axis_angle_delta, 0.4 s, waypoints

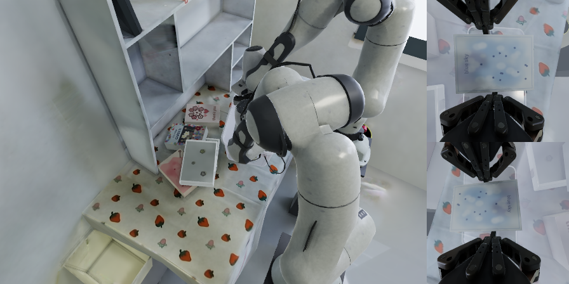R 387 -241 42, -13 18 -98, 97 23 -8, 0. L 332 -106 25, -4 -26 -97, -97 -23 10, 0. Camera 153 578 989, 28 -53 -80, -89 -46 0

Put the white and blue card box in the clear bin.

right position: 0.0 -0.8 -0.6; rotation: -0.92 0.39 -0.07 0.8; gripper: 0.0
left position: -0.1 0.6 0.2; rotation: -0.97 -0.17 -0.17 1.0
